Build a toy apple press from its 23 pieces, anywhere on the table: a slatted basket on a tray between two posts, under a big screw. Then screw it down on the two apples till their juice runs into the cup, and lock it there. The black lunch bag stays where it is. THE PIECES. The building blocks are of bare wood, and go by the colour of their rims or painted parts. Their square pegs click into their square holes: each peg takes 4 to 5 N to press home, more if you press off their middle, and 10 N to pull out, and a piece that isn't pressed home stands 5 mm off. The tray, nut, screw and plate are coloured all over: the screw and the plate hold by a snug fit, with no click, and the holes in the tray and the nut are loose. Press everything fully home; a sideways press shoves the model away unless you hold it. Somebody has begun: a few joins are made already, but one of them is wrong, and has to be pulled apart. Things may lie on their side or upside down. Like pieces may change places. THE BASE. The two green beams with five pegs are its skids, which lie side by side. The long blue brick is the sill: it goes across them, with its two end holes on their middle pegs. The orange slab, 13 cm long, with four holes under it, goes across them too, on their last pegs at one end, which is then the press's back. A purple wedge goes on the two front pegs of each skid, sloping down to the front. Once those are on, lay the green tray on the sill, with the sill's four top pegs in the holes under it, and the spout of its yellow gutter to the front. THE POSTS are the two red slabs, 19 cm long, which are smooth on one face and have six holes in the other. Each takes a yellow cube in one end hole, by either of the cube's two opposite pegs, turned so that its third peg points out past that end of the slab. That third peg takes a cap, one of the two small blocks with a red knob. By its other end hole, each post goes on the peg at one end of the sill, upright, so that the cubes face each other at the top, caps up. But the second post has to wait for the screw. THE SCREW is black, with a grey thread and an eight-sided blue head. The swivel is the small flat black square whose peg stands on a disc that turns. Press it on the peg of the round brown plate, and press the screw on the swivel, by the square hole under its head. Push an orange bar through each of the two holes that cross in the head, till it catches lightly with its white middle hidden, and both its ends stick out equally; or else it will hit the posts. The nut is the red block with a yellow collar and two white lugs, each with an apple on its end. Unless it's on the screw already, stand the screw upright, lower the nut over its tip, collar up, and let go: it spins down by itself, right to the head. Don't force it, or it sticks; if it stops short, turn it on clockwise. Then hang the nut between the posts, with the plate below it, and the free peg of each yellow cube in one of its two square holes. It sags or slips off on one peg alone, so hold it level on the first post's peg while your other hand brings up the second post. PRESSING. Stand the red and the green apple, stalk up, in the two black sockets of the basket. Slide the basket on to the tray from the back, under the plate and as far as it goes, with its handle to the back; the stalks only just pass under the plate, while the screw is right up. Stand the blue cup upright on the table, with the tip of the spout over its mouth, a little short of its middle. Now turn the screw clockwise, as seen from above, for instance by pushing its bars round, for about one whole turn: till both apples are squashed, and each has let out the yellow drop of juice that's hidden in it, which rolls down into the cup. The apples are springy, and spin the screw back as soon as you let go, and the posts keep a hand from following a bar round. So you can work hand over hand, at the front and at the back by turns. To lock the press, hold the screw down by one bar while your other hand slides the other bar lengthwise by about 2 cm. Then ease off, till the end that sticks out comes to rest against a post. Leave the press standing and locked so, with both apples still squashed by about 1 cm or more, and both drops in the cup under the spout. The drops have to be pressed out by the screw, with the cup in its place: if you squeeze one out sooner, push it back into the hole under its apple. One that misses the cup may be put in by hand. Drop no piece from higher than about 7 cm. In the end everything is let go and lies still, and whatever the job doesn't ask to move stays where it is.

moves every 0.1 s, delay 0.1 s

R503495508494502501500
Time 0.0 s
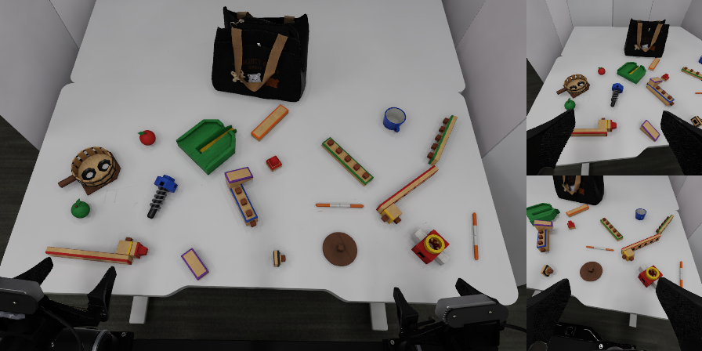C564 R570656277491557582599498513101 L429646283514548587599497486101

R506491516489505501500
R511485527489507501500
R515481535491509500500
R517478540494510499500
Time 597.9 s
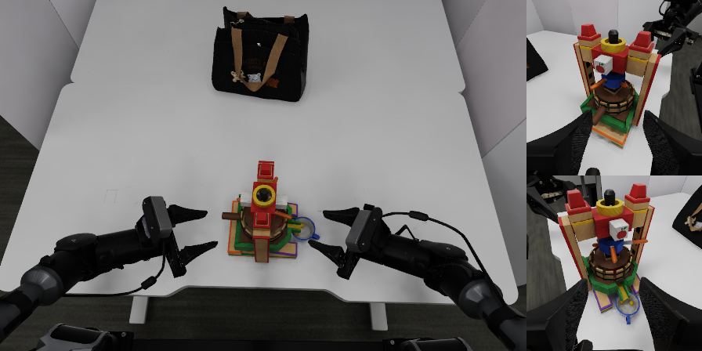C564 R528669306420543542546500589060 L476668306585541534537500407059

R502499502
R501499502
done
